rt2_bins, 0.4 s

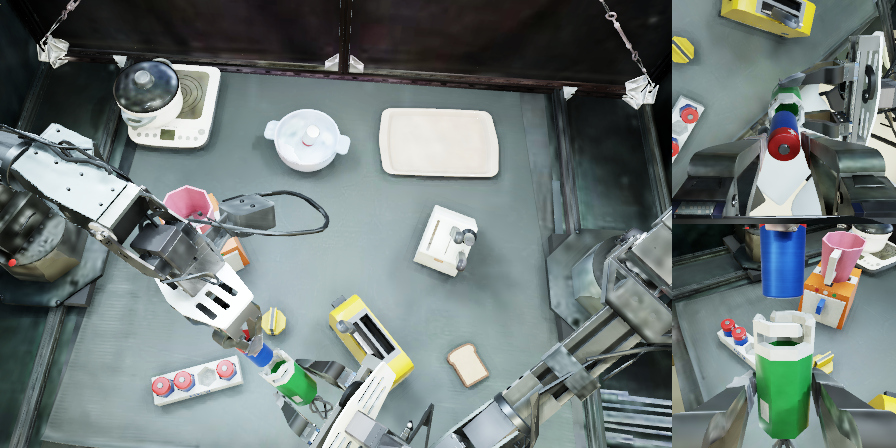R -208 26 175, 44 73 -53, 86 -51 2, 38. L -178 78 262, -26 -45 -85, -48 -70 52, 26. Camera -305 -25 877, 41 1 -91, 7 -100 2

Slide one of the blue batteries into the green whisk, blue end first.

0 128 128 128 128 128 128 255 127 128 127 128 128 128 255
